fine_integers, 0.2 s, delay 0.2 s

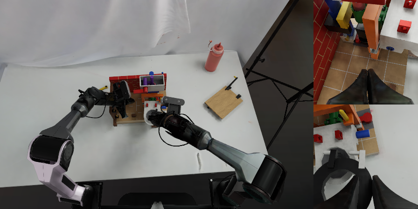R 277 -54 190, 45 9 -89, -14 -98 -17, 16. L 390 104 137, 28 -59 -76, -95 -29 -13, 0. Camera -7 -10 940, 42 0 -91, -3 -100 -1
27713,-5355,19019,-29149,2606,-6772,1646,39005,10390,13661,21193,-16554,8877,0

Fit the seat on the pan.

28948,-4364,19221,-30185,215,-8275,0,39815,9280,14234,19012,-15628,8862,0
